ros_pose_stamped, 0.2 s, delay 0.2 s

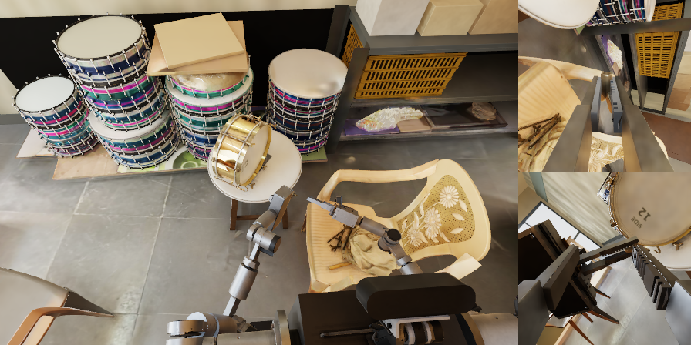R 506 -13 364, 54 84 -1, 53 -34 -78, 44. L 556 52 325, 71 -54 -45, 34 -30 89, 8. Camera -46 230 1328, 58 -4 -81, -7 -100 1
right_pose: {position: {x: 0.5060, y: -0.0126, z: 0.3644}, orientation: {x: -0.708, y: -0.039, z: -0.413, w: 0.572}}
right_gripper: {position: 0.0443}
left_pose: {position: {x: 0.5565, y: 0.0516, z: 0.3248}, orientation: {x: 0.769, y: 0.368, z: 0.237, w: 0.466}}
left_gripper: {position: 0.0082}

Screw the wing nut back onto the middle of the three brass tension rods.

right_pose: {position: {x: 0.5059, y: -0.0125, z: 0.3644}, orientation: {x: -0.708, y: -0.039, z: -0.412, w: 0.572}}
left_pose: {position: {x: 0.5393, y: 0.0366, z: 0.3629}, orientation: {x: 0.748, y: 0.408, z: 0.260, w: 0.454}}
left_gripper: {position: 0.0000}
